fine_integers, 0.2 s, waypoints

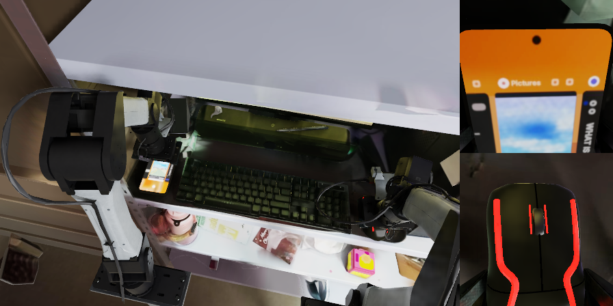R 260 -298 26, 33 -11 -94, 9 -98 15, 65. L 326 293 18, 17 0 -99, 4 -100 1, 79. Camera -119 7 718, 58 11 -80, 20 -98 1
25968,-29792,2599,29631,1752,4950,6518,32556,29262,1844,31217,699,2661,7922

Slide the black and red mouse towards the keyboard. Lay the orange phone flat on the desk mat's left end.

26131,-29821,2798,29599,1739,5099,5428,31725,29164,1512,31359,561,1828,6908
